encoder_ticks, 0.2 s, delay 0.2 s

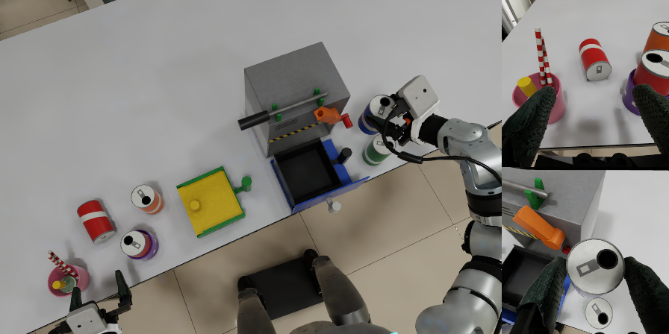R joints -39 -63 -2 6 42 69 32, 388 -261 225, 76 27 -59, 36 -93 3, 52. L joints 19 42 42 -11 -30 31 -29, 267 373 98, 93 7 -37, 5 -100 -5, 74. Camera 175 81 869, 28 -10 -96, -33 -94 0
1604,1327,2024,2117,2529,2833,2411,52,2266,2528,2529,1924,1707,2399,1719,74

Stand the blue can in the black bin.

1650,1298,2031,2044,2556,2795,2503,11,2187,2633,2468,1861,1652,2562,1728,74
